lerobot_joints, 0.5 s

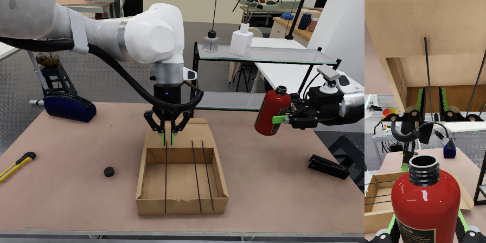R joints 38 -24 -49 -147 64 107 -125, 422 -262 220, 9 97 -23, 100 -9 -1, 70. L joints -25 6 -14 -109 -12 101 -33, 369 42 147, -33 -3 -94, 2 -100 2, 21. Camera -54 20 554, 78 -3 -62, 0 -100 4
{"right_j1.pos": 38.2, "right_j2.pos": -23.6, "right_j3.pos": -49.3, "right_j4.pos": -146.8, "right_j5.pos": 63.5, "right_j6.pos": 107.2, "right_j7.pos": -125.3, "right_grip.pos": 80, "left_j1.pos": -25.2, "left_j2.pos": 6.1, "left_j3.pos": -14.0, "left_j4.pos": -109.1, "left_j5.pos": -12.2, "left_j6.pos": 101.3, "left_j7.pos": -33.4, "left_grip.pos": 24}

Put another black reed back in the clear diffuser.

{"right_j1.pos": 38.2, "right_j2.pos": -23.6, "right_j3.pos": -49.3, "right_j4.pos": -146.8, "right_j5.pos": 63.5, "right_j6.pos": 107.3, "right_j7.pos": -125.3, "right_grip.pos": 34, "left_j1.pos": -25.2, "left_j2.pos": 6.7, "left_j3.pos": -13.9, "left_j4.pos": -110.4, "left_j5.pos": -13.4, "left_j6.pos": 100.6, "left_j7.pos": -34.1, "left_grip.pos": 23}
